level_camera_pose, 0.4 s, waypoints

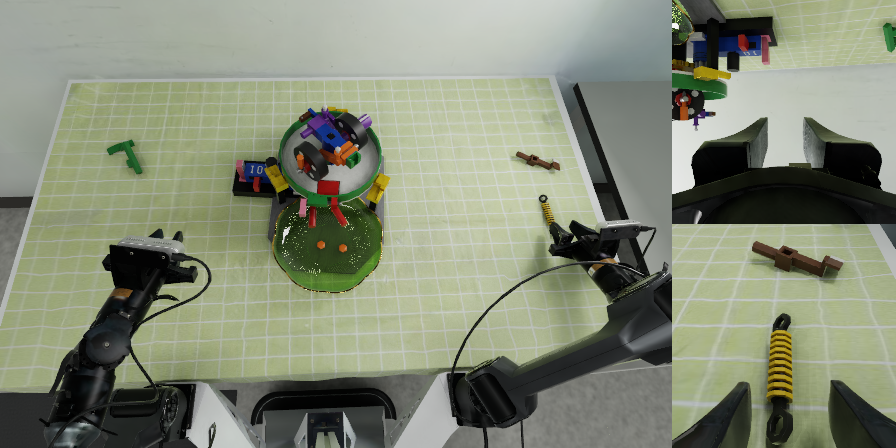R 556 829 370, -10 46 88, 99 2 11, 41. L -269 649 259, 12 42 90, -99 -1 13, 27. Camera 868, 3 91 41, 100 -3 0
R639707343490546588599502511041 L433662315512542590401499513027

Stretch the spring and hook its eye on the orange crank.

R638709341488547587599504512042 L433662315512542590401499513028
